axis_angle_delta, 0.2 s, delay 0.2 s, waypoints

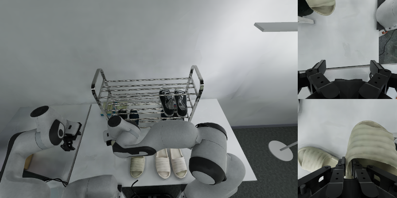R 287 207 239, 7 9 -99, 94 32 9, 10. L 244 452 368, 1 -3 -100, -100 6 -1, 85. Camera -81 -4 1135, 65 1 -76, -1 -100 -2

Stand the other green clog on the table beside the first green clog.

right position: -0.9 0.3 -1.6; rotation: -0.06 0.31 0.95 9.5; gripper: 0.0
left position: 0.0 0.1 0.0; rotation: -0.27 0.66 0.70 0.1
